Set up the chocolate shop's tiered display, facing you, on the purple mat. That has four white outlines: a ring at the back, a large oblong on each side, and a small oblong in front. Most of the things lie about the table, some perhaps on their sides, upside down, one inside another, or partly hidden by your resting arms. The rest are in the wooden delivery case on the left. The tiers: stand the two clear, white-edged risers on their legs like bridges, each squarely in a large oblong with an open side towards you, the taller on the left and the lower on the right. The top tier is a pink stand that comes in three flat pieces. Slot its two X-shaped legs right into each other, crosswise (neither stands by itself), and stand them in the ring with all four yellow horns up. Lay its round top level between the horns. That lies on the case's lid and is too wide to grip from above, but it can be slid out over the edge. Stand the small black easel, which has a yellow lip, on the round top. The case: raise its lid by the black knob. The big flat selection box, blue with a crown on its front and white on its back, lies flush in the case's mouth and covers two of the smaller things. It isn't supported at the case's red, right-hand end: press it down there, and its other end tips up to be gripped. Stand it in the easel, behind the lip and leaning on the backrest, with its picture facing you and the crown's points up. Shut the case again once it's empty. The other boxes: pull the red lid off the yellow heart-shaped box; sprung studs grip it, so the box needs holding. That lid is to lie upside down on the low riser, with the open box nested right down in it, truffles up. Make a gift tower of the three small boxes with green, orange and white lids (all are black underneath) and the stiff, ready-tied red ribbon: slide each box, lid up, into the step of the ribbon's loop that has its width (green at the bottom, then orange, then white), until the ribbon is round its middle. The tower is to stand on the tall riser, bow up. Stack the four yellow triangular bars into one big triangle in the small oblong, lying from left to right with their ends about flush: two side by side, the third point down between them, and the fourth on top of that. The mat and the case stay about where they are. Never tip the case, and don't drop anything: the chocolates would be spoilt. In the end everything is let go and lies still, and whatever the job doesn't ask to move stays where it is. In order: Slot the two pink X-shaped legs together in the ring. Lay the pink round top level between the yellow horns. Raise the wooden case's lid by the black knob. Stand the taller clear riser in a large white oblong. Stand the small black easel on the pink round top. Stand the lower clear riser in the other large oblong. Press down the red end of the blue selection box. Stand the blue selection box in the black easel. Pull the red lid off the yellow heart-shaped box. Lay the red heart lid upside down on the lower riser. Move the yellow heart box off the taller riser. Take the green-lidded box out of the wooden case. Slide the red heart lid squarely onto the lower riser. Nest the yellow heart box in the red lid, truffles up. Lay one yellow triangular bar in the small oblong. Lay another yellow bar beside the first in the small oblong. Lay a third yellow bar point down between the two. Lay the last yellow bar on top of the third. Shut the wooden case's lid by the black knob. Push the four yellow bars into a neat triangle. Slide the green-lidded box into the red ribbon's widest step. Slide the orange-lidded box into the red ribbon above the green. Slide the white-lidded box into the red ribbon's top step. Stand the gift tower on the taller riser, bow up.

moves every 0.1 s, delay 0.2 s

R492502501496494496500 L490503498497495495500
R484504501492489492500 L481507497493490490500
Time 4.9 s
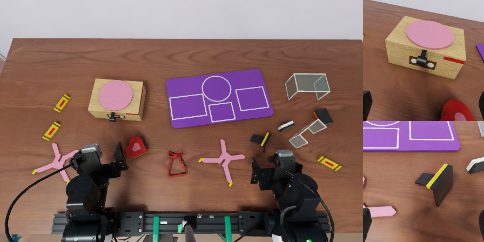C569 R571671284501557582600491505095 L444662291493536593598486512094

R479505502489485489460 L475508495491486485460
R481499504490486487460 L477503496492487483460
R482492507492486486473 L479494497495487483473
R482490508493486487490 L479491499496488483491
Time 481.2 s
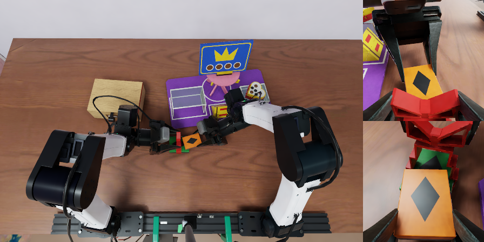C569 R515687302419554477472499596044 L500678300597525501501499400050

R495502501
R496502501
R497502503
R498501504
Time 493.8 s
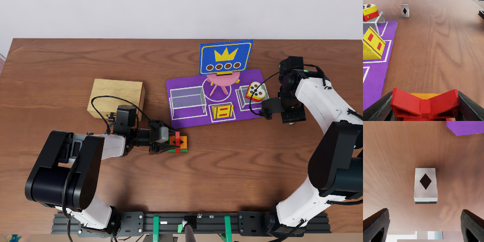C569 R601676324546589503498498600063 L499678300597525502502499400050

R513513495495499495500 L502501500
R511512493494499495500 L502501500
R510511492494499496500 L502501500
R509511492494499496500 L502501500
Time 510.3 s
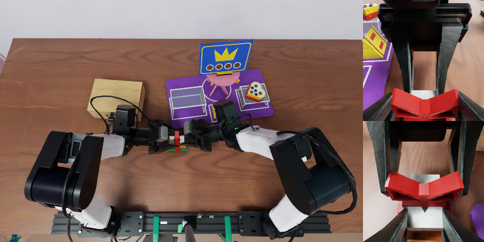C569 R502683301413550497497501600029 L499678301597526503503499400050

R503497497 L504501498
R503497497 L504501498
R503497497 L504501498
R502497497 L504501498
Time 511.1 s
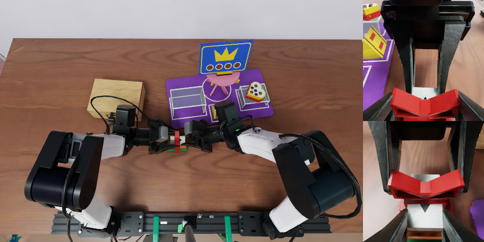C569 R503683301414551499499500600029 L499678300597526503503499400050

R500498499 L503501498
R499498499 L503501498
R499498499 L503501498
R499498499 L503501498
R499498499 L503501498
R499498499 L503501498
R499498499 L503501498
R500498499500499501522 L503501498
R500498499500499501522 L503501498
R499499499500499501518 L503501498
R500503500 L503501498
R501505502 L503501498
R502505502 L503501498
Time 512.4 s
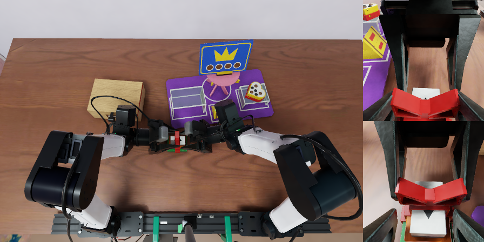C569 R502681300413548497497500600049 L499678300597526502503499400050

R500500505502501498500 L503501498
R499495508503501499500 L503501498
R502493508503501499500 L503501498
R506489509504501500500 L503501498
R508488509504501500500 L503501498
R510487509504501500500 L503501498
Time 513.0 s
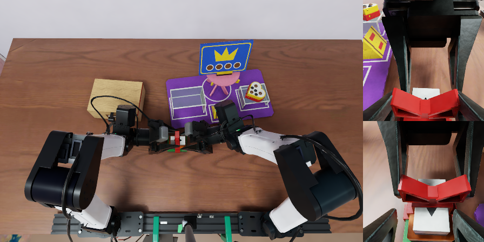C569 R503681299413550496497502600049 L499678300597526502503499400050

R514486507503500501500 L503501498
R518483506504500501500 L503501498
R522479507505499502500 L503501498
R524475507506498502500 L503501498
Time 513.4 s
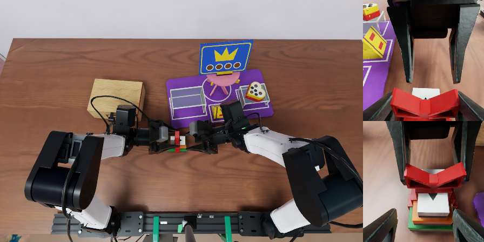C569 R508680299414551497499504600049 L499678300597526502503499400050

R517478509507498503500 L503490498
R509481511509497503500 L503479498
R515477516507502502500 L503464500
R526471522506508502500 L503450504503501497490
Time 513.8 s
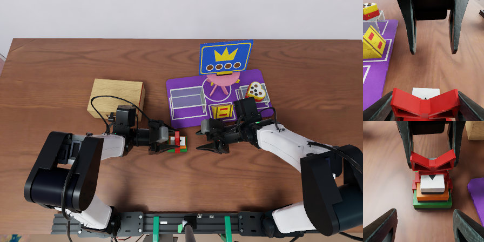C569 R516676298415552497499505600049 L499678299596527502503498400050

R533464529507512502500 L505436509507502495490
R534462530506513502500 L507423513510503492490
R530466526505511502500 L511428527512503490490
R527470524504510501500 L513439539512502489490
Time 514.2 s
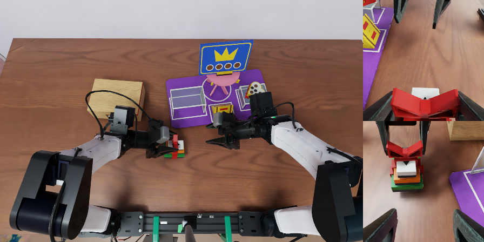C569 R525669303415552506509504599049 L498672296594535502507488401050

R523473521504508501500 L514451543508502490490
R515480516504505501500 L515457544505502491490
R507486511504502501500 L515458545505502491490
R502491506503500501500 L515457543506502491490
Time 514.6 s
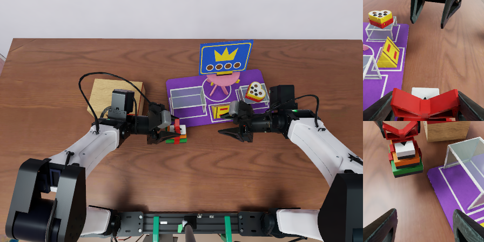C569 R534661309416551517521503598049 L499663307594534507509494401050

R501491506503500500500 L515456543506501490490
R501491506503500500500 L516456544506502491490
R501491506503500500500 L515456542504502491490
R501493505503500500500 L514457540505502491490
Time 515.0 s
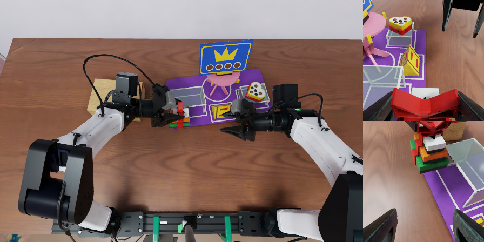C569 R534661309416551518522503598049 L502660319593534510513495401050

R501496503 L513458534505502492490
R500498501 L512459529506503492490
L511460525506504492490
L510462520505504492490
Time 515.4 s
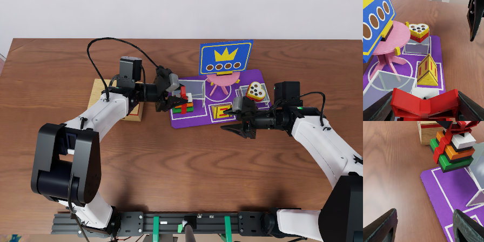C569 R535659311416551519522500598049 L505656333593534514517494402050

L510464515505505492490
L509468509505505492490
L509472504506506492490
L508475502506506492490
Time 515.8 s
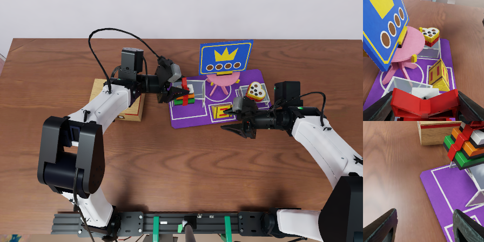C569 R535658311416550519522500598049 L506655339593534516519494402050

L508477502506507492490
L508479500506507492490
L508479500506507492490
L507476499506507492490
